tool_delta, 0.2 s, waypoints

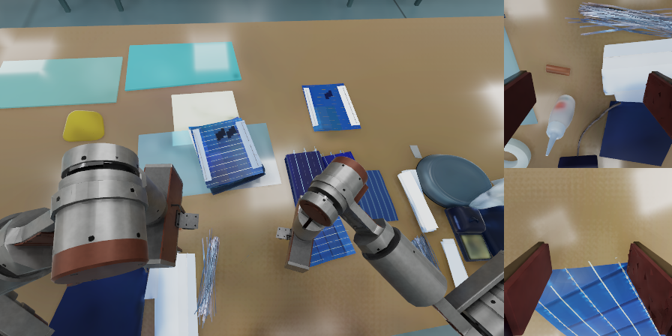R 154 660 103, 9 100 -3, 26 0 97, 50. L -128 508 104, 1 100 1, 4 1 -100, 71. Camera 676, 5 89 44, 100 -5 0

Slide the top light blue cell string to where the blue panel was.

R503500500500501501499 L500500500500500500499
